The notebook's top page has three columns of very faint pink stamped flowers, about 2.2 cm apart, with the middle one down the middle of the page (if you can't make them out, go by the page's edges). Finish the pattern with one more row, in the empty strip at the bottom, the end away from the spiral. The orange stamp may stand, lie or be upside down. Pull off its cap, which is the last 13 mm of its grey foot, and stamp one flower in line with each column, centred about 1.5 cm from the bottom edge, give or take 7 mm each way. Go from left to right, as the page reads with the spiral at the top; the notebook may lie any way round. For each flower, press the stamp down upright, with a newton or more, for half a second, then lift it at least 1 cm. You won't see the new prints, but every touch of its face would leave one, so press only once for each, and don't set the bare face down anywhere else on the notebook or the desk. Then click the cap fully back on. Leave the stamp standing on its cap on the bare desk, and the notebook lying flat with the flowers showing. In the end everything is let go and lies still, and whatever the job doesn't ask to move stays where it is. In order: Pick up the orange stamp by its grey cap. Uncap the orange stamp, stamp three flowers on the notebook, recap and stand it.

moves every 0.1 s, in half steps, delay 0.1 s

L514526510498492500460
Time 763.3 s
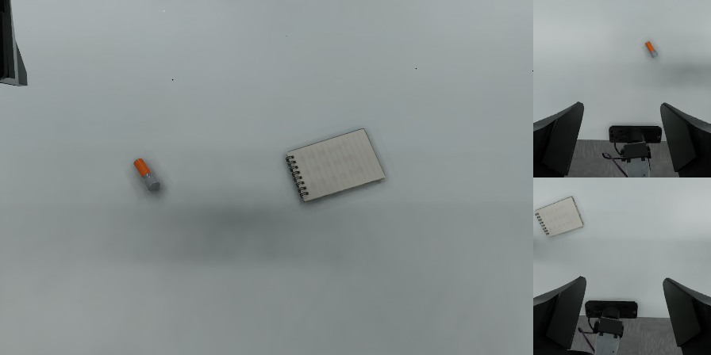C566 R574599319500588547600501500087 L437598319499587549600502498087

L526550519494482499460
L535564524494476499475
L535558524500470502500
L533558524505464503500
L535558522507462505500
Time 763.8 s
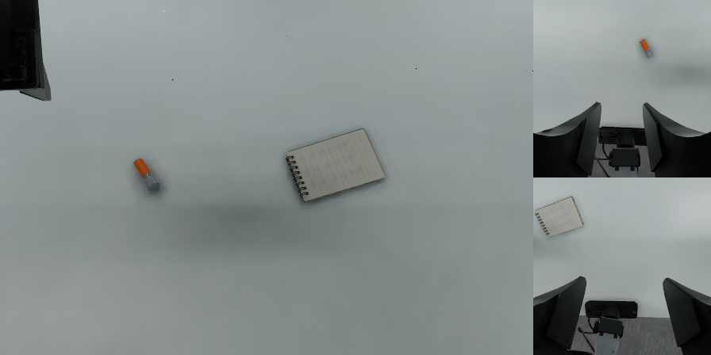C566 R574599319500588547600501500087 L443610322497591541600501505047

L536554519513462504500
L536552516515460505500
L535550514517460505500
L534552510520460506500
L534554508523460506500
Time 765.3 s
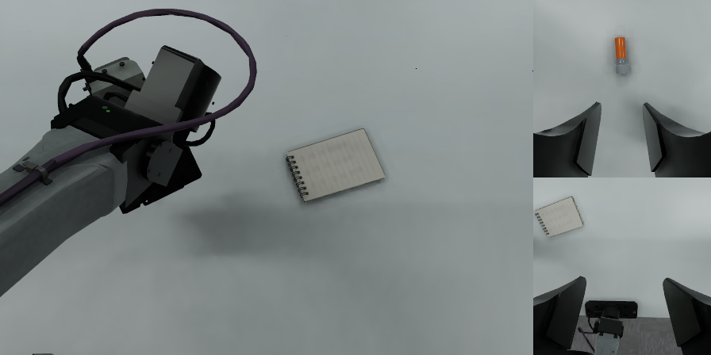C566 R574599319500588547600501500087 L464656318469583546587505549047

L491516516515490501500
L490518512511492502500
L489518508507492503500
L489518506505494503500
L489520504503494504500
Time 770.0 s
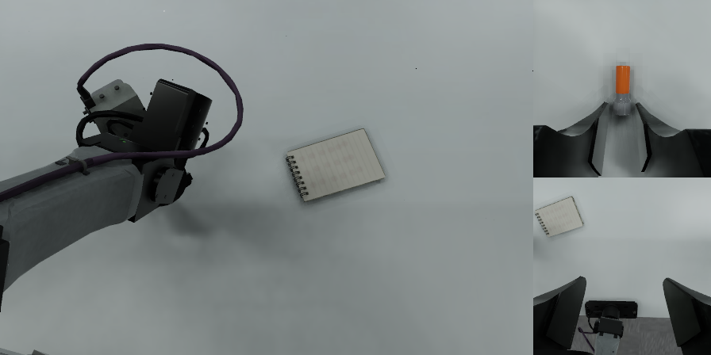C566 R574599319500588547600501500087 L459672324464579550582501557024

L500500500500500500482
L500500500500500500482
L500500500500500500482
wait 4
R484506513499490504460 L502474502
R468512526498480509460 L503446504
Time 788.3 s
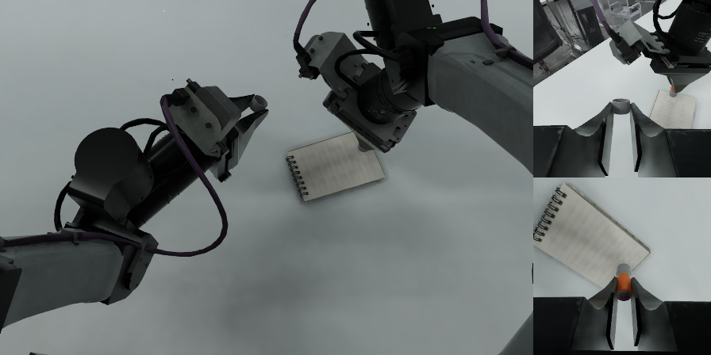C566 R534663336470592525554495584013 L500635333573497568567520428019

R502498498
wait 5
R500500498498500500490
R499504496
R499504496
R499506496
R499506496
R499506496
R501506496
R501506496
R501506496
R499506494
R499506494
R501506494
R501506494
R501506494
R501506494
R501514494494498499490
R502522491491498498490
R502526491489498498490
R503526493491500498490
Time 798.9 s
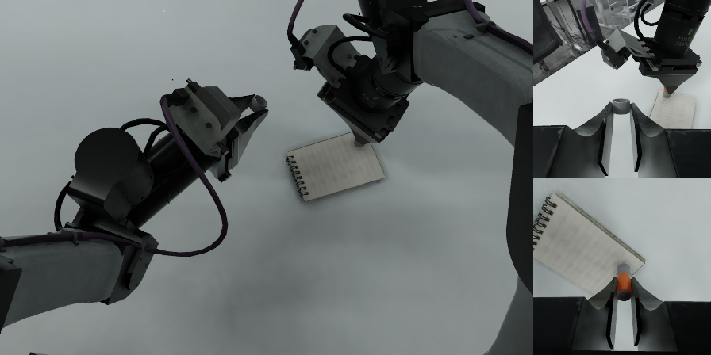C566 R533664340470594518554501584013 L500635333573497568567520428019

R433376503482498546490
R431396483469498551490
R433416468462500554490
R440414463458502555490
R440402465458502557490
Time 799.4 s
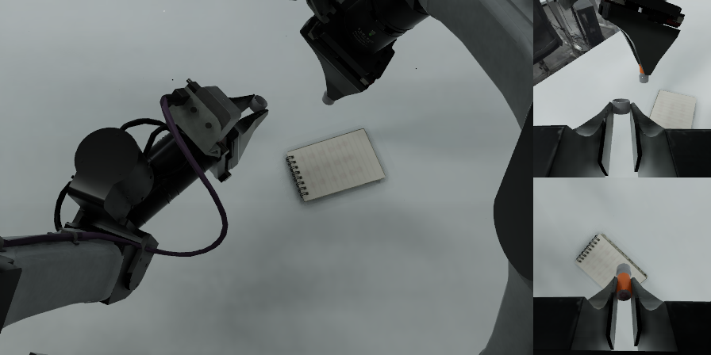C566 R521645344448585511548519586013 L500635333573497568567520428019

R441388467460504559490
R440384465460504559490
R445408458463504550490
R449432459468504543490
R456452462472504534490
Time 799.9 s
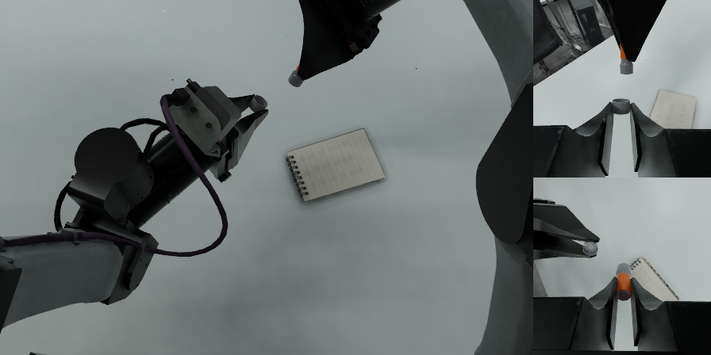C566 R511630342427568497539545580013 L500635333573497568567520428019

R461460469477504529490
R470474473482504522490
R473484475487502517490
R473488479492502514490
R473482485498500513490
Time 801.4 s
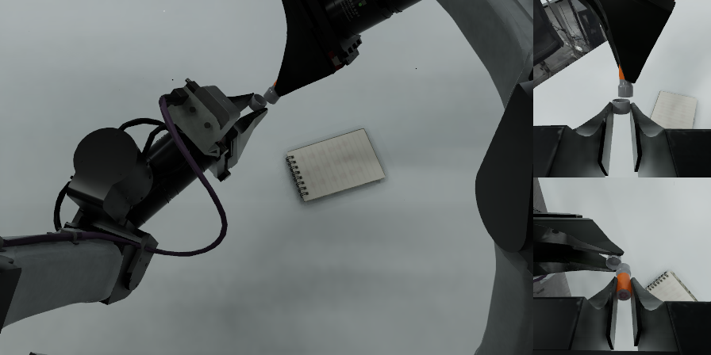C566 R504630337419558492534559573013 L500634333573496568567520429019

R497492496
R502508500
R503512504
R503512504
R503510504
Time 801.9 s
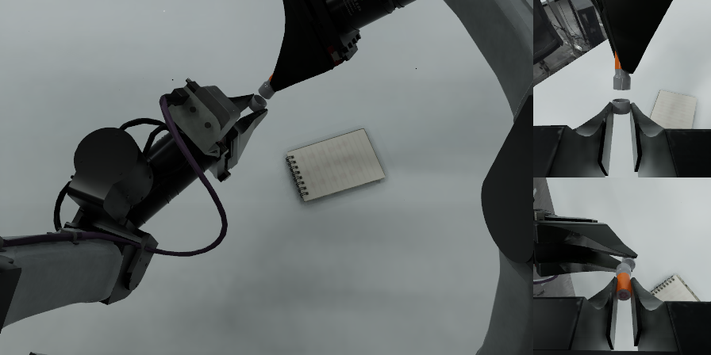C566 R503627336417555492533559574013 L500635333573497568567520429019

R503510504
R503510504
R503510504
R503510504
R503510504
R498514502
R496518501
R494518499
R496518499
R496516499
R498514500
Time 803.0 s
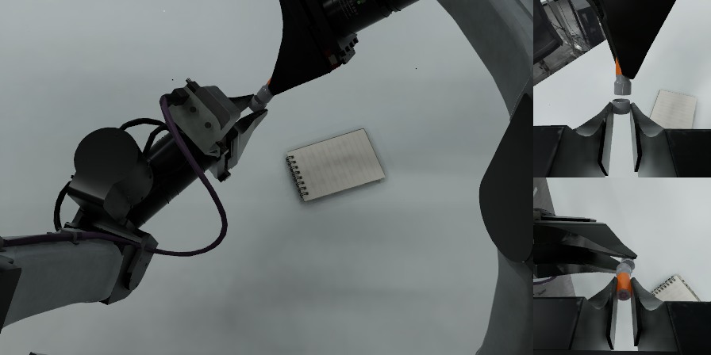C566 R503628335417556491532560573013 L500635333573497568567520429019

R498514500
R496514499
R496514499
R495514497
R495514497
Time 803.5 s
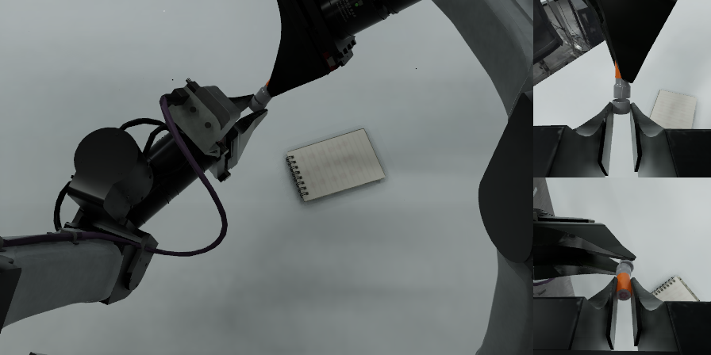C566 R502629335417556491533560573013 L500635333573497568567520429019

R496512499
R498508498
R498506498
R498506498
R498504498
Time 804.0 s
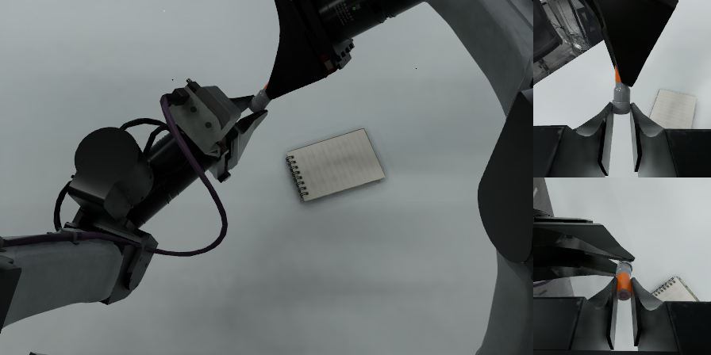C566 R502630335417556491533560573013 L500635333573497568567520428019

R498504498 L502496500
L500496500
hold
R502496498 L498496502
R502496498
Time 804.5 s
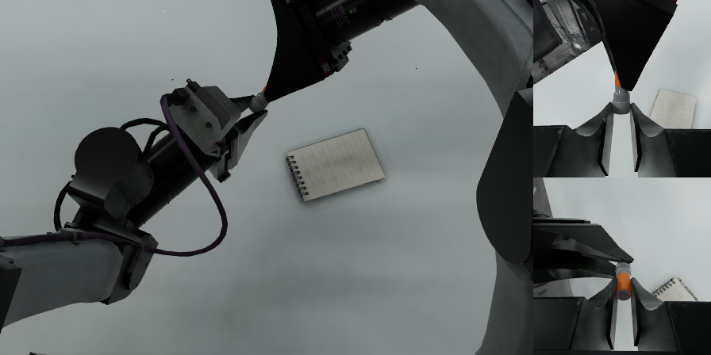C566 R502631335418556491533560573013 L500635333573497568567519428019

R502496498 L502496500
R504494497 L502496500
R504494497 L500494500
R502494498 L498494502
R500496498 L498494502
R497500496 L500494500
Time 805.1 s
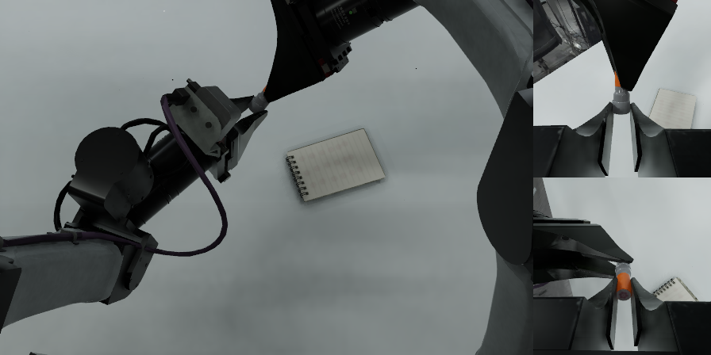C566 R502631335418556491533560573013 L500635333573498568567519428019

R493504495 L502496500
R491506496 L500494500
R489510494 L500494500
R487512494 L500496500
R489512494 L500496500
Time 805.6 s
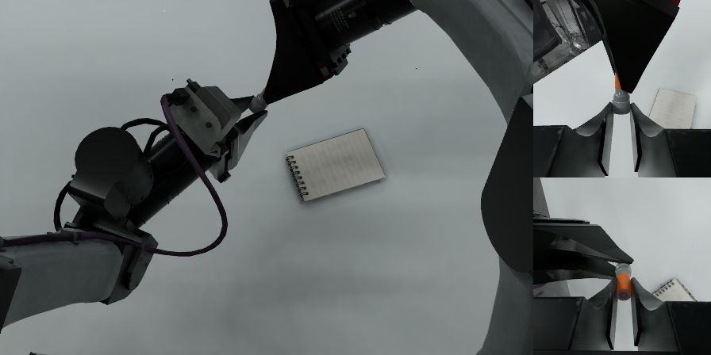C566 R501632335418556493534559574014 L500636333573498568567519428019

R491510496 L500494500
R495504497 L500494502
R495504495 L500494502
R495504495 L500494502
R495504495 L500494502
R495504495 L500494502
R495504495 L500494502
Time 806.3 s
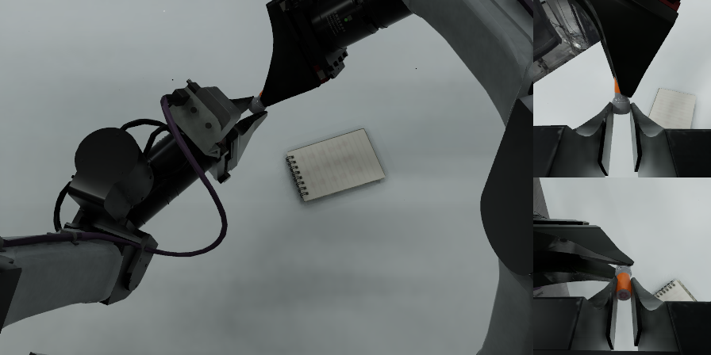C566 R500633335418557493534559574014 L500636333573498568567519428019

R495504495 L500494502
R495504497 L500494502
R495502497 L500494502
R497502496 L502494502
R497502496 L502494502
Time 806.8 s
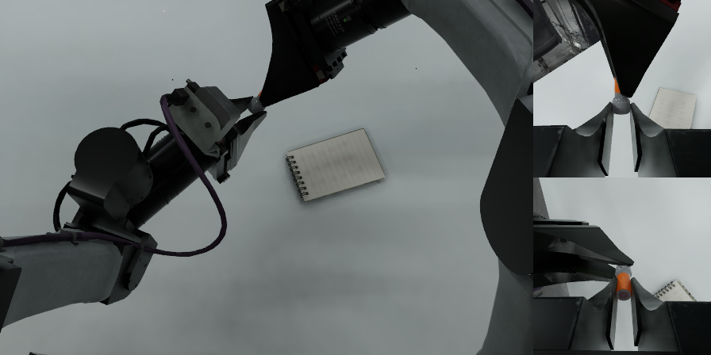C566 R500633335418557493534559573014 L499636333573498568567519428019

R497502496 L500494502
L500494502
L500494502
L500494500
L500494502
L502494502
L500494502
L500494500
R500500498 L502494500502500500528
R502500498 L500494502502500500528
R502500500 L500496500500500500524
R512498512 L499514496494500503500
R520494519 L475522478489502506500
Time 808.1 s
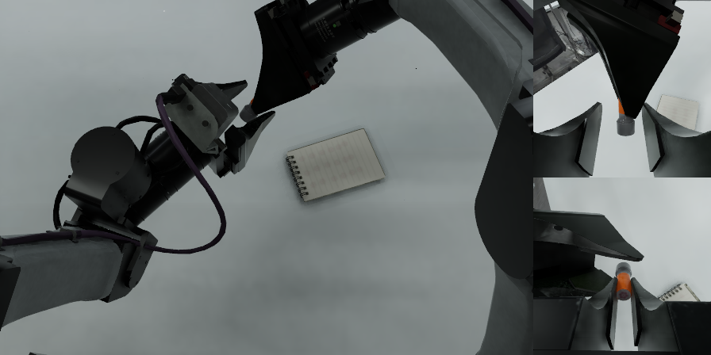C566 R498633332418557490532559574014 L500632334573494568567521429045

R524490520 L452526460487504507500
R527484523502506502490 L436534441483506507500
R532482528504506501490 L428548432480506510500
R530482531506506501490 L446558441478506510500
R548502548519506490490 L480568451473512509500
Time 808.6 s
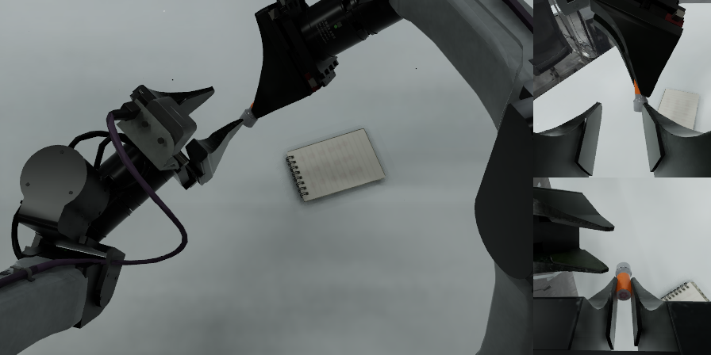C566 R498632330418556487532562572014 L489628328572491569568524431046

R569526562527508481490 L499574465471512508500
R569528564527508481490 L503572475473508507500
R580538568530508476490 L500566480475506507500
R589546568531508472490 L498564480477504507500
R588548567529508470490 L499562482477504507500
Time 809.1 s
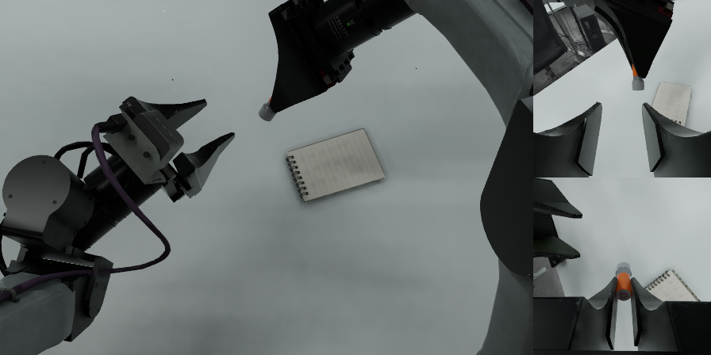C566 R504635334423564493537553577014 L488630325575494566565523428046

R598552567530508468490 L497554486479502506500
R605552567532506463490 L498538492484502503500
R602548566530504466490 L499524496490500502500
R609542569532504463490 L500514498
R617538567533502461490 L500506500
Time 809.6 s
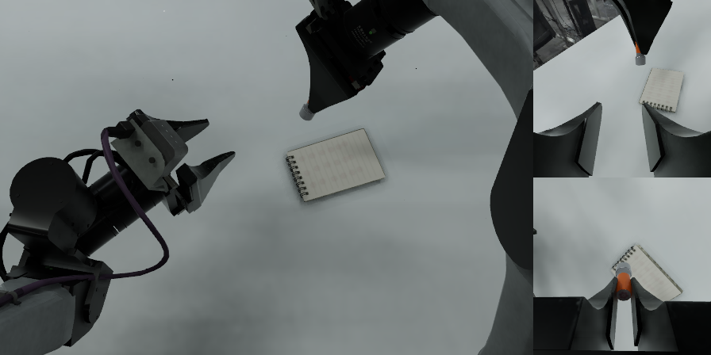C566 R516643339436577500545537581014 L488637323576502565564518425046

R610536562530504464490
R613536560529502462490
R616538561529502462490
R615536559529500462490 L500494500
R611540558528502464490 L500496500
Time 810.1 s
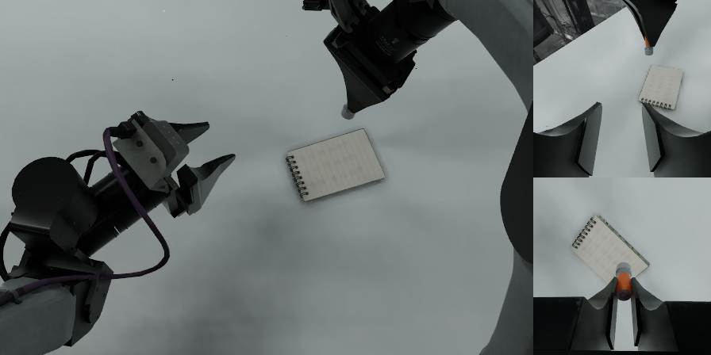C566 R530651343452587507549521584014 L488638323576503565564517425046

R600538554526502468490 L500496500
R588534552525502473490 L500494502
R579526552524502477490 L500494502
R569514552523502481490 L498494502
R560514549522504486490 L498494502
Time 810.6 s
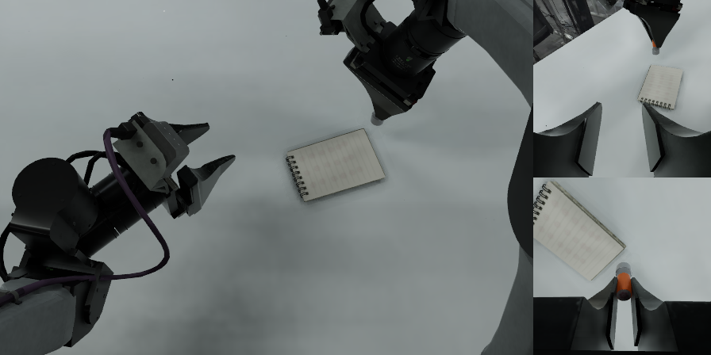C566 R540659345464593511549509587013 L488638323576503565564517425046

R553514545520504490490 L498494502
R548516540519506490490 L500494502
R547514542517506493490 L500494502
R545510544519506492490 L500494502
R545510544519506492490 L498496502
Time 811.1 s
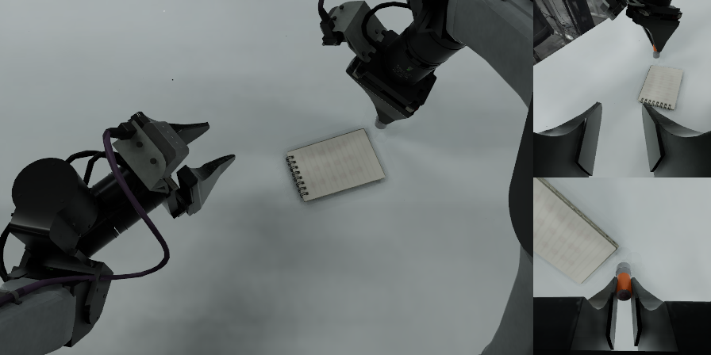C566 R541663345466593513549506587014 L488638323576503565564517425046

R544512540517506493490 L498496500
R544504540515506493490
R544498540515506493490
R544498538515506493490
R544498538515506493490
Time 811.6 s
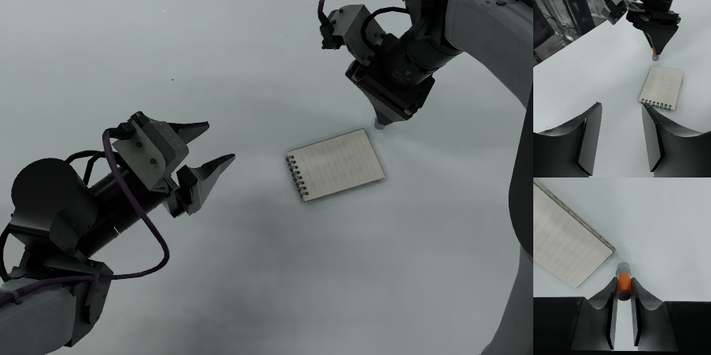C566 R541665346466593515549504587014 L488637323576502565564517425046

R544498536513506493490
R539498531511506494490
R523498522507504495490
R509498513
R500498508
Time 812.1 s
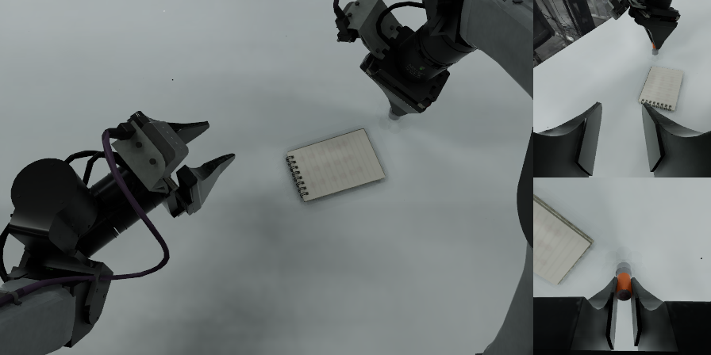C566 R547664350469593520551498586014 L488637323576502565564518425046

R497498505
R497498505
R497498505
R497496505
R496496503
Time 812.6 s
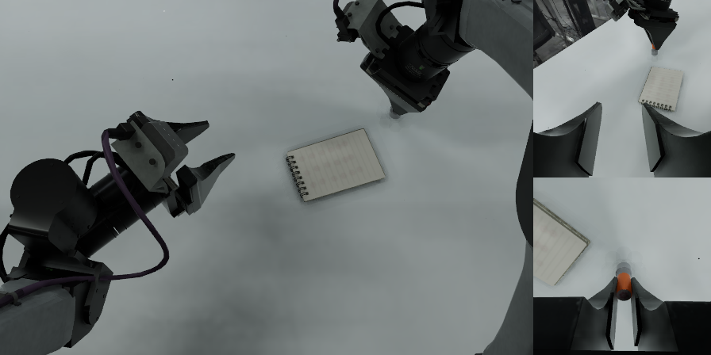C566 R547665350470593521551497586014 L488637323576502565564518425046

R498496500
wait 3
R499506496498500500490
R499512496496500501490
R499516494
R499520494494500501490
R499520494494500501490
R499518494
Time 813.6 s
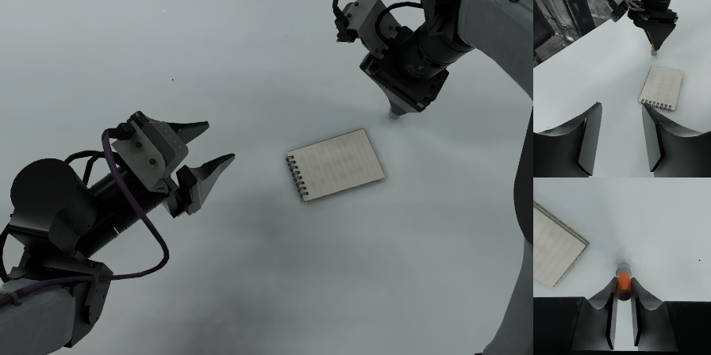C566 R547666351470593520551498586014 L488637323576502565564518425046

R499516494494500501490
R499516494
R497514494
R497510494
R497508496
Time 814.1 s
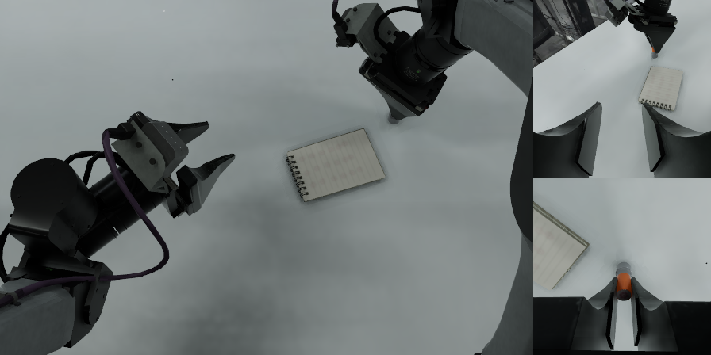C566 R547668350470594518551500586014 L488637323576502565564518425046

R499508496
R499508496
R497508496
R497508494
R497508494
R499508496
R499508496
R497508496
R497508496
R497508496
R499504496498500500532
R500502498498500500532
R500500498498500500526
R500490498
R500468500
R498450502
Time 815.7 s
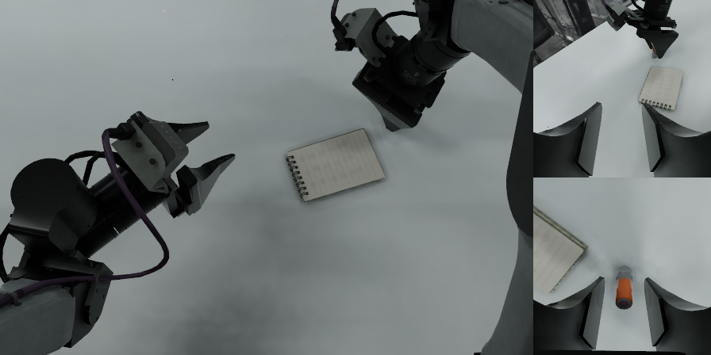C566 R547670350470594516551501586044 L488637323576502565564518425046

R499424504
R499400506
R500380498
R501370484
R502394477
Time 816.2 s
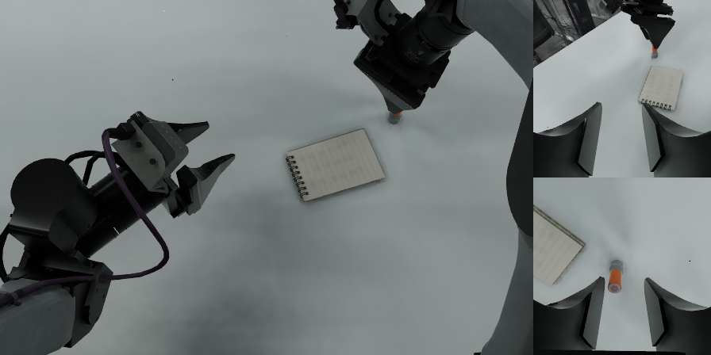C566 R547662353470594518551500586044 L488637323576502565564518425046

R501418473
R501438473
R500442480
R499442486
R500440490506500501500
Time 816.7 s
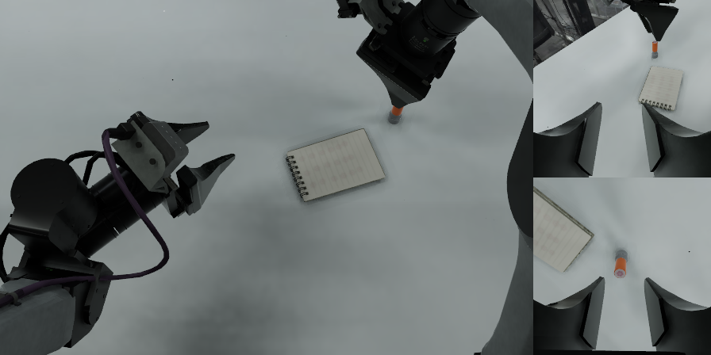C566 R547657351470594514551503586044 L488637323576502565564518425046

R501444494507500503500
R500456498506500501500
R500480498
hold
R500508500
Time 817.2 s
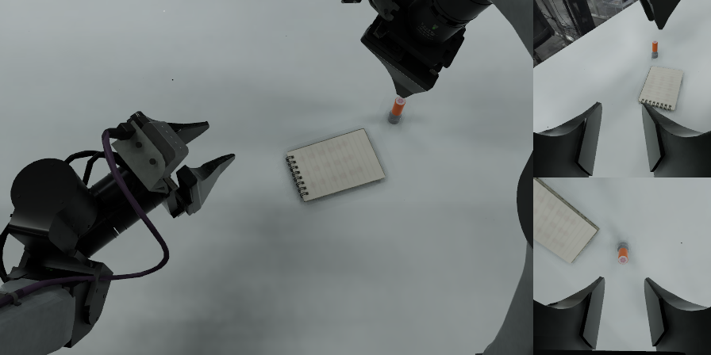C566 R547649350470594518551500586044 L488637323576502565564518425046

R500508502
R500508502
R500508502
R500508502
R500506502
R500506502
R500506502
R500506502
R500506502
R500506502
R500506502
R500506502
R500506502
R500506502
R502504502
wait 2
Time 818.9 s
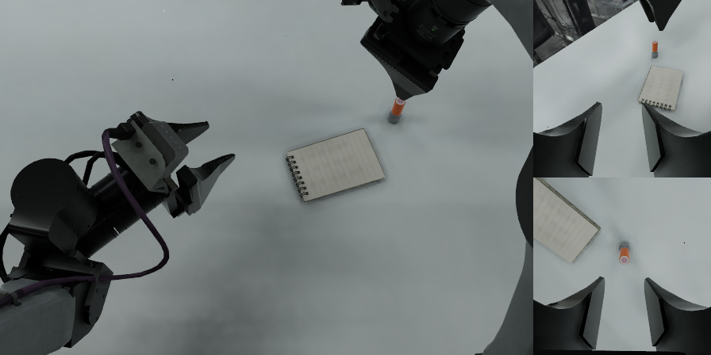C566 R547650350470594517551501586044 L488637323576502565564518425046

hold
hold
hold
hold
hold
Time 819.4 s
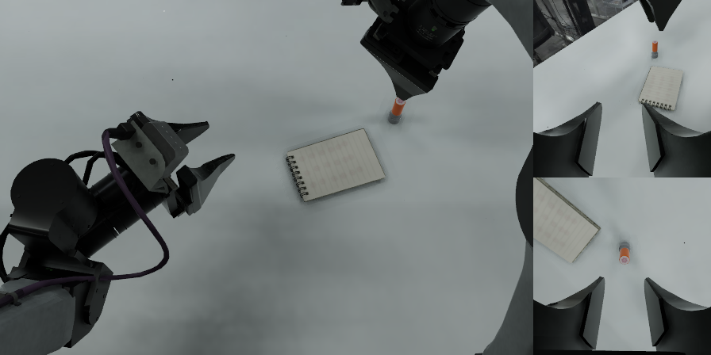C566 R547650350470594517551501586044 L488637323576502565564518425046

done
